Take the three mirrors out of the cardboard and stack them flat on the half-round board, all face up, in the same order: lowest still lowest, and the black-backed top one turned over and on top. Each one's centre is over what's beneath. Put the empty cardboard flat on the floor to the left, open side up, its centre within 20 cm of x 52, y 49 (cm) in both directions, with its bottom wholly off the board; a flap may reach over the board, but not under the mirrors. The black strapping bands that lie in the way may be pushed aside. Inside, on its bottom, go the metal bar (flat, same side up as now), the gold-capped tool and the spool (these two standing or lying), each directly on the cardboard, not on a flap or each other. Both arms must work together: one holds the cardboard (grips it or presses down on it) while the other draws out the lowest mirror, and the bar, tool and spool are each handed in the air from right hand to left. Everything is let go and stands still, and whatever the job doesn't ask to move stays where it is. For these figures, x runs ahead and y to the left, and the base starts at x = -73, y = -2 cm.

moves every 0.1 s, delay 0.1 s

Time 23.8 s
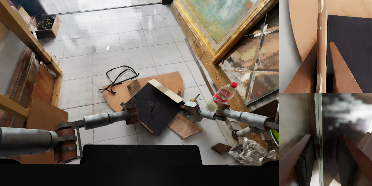C557 R577733364443562553454422543021e642621291 L473721356482592536567484573003e424628290 E500558

R499499501
R498497501
R498494502503500504500
R498491503506500506500
R498491502506500507500
R497490503507500508500
R498492502506501506500
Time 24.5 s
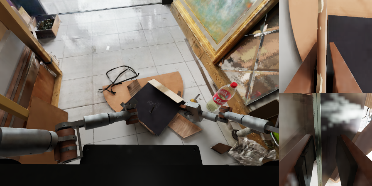C557 R577730364438553557460415535021e642624288 L473721356482592536567484573003e424628290 E500558

R498494501504501505500
R499497501502500504479
R499499501500500501479
R498499501500500500489
R499498501500500501489
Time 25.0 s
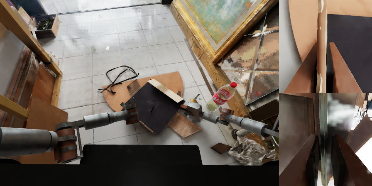C557 R576728365435547560465412531011e640626285 L473721356482592536566484573003e424628290 E500558

R499499501500500501489
hold
hold
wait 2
R502500498
R505500494
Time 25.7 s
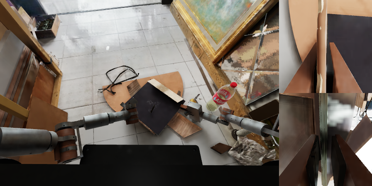C557 R576728365435546560465411531011e640626285 L473721356482592536566484573003e424628290 E500558

R512500488
R517501483
R520502480
R522502479
R520502480
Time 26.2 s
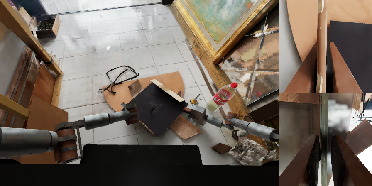C557 R582726357434545560467411531010e646625280 L474720356483592536568484572003e424628290 E500558

R520503481
R515502485
R510501490
R506501496
R503502499
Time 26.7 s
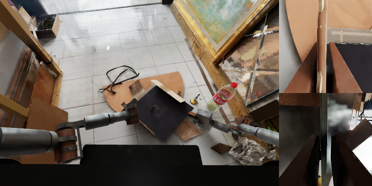C557 R589727350434545560468411532010e652624274 L475720356484592536568484571003e424628290 E500558

hold
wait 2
L498500501
L497499502
L496498504499498500498
L493497506
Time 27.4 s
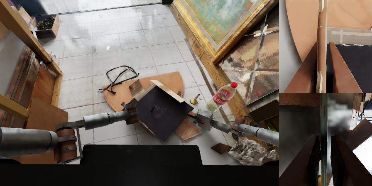C557 R589727349434545560468411532010e652624274 L474720356484592536568484572003e423628290 E500558

R501501500 L492496508500497500498
R500501500 L491497508500496501498
R500501501 L491496510500497501498e495495513
R500501501 L490497511e493495514
R500501501 L487498514500498501498
